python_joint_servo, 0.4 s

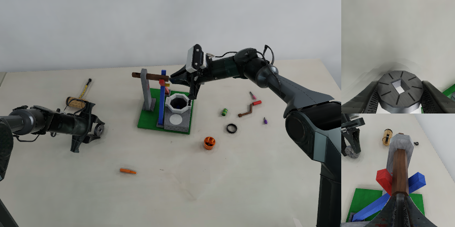R joints 14 130 -103 68 55 -106, 493 -12 183, 24 85 -47, 97 -20 14, 10. L joints 15 120 -61 -59 35 -5, 408 257 33, 33 -42 -84, 80 -35 49, 46. Camera -2 27 714, 56 -3 -83, -5 -100 0
right.servo_j([0.242, 2.276, -1.797, 1.195, 0.956, -1.856])
right.gripper.move(0.010)
left.servo_j([0.253, 2.091, -1.064, -1.032, 0.614, -0.089])
left.gripper.move(0.046)

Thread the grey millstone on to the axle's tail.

right.gripper.move(0.000)
left.servo_j([0.205, 2.003, -1.270, -0.781, 0.760, -0.485])
left.gripper.move(0.034)
